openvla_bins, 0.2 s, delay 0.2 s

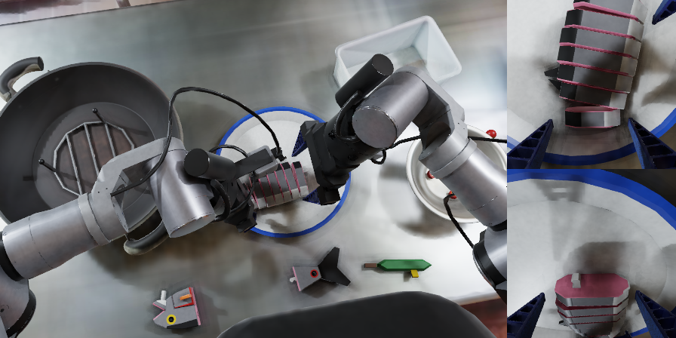R 95 13 835, -30 35 89, 21 93 -29, 91. L -18 52 825, 35 9 93, 49 83 -26, 78. Camera 838, 0 -31 -95

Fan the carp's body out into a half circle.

128 128 129 127 127 127 126 128 128 129 128 128 127 94
